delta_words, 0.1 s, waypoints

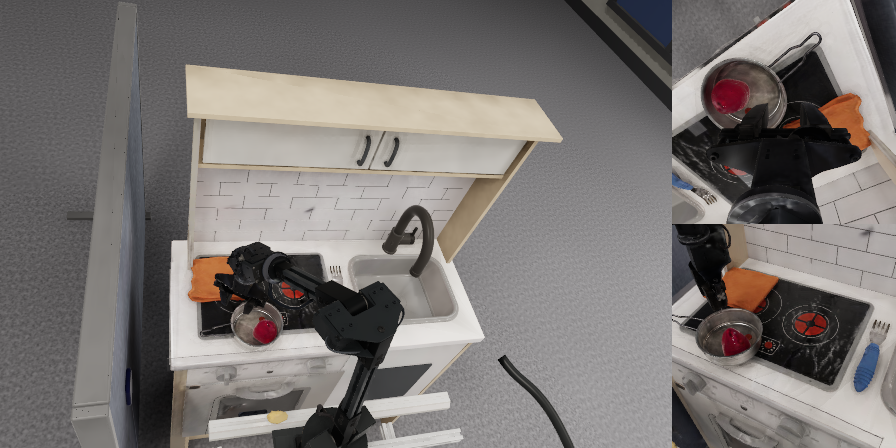R 22 806 489, -1 100 2, -94 -2 33, 33. Camera 943, 19 73 65, 97 -25 0

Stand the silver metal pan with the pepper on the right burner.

R down 15 near 1 tipaway 0 open 1
